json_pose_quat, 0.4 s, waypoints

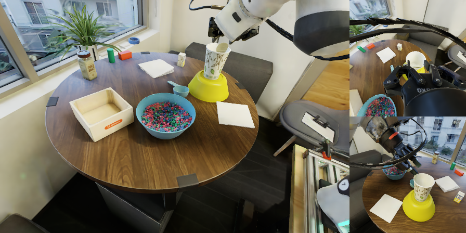R 563 -83 219, 40 -64 -65, -86 -51 -3, 53. Camera 423 491 396, 32 -66 -68, -86 -51 9
{"arm": {"position": [0.563, -0.083, 0.219], "rotation": [0.195, 0.788, -0.453, 0.369], "gripper": 0.053}}

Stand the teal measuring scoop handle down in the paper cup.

{"arm": {"position": [0.573, -0.017, 0.189], "rotation": [0.162, 0.848, -0.399, 0.310]}}
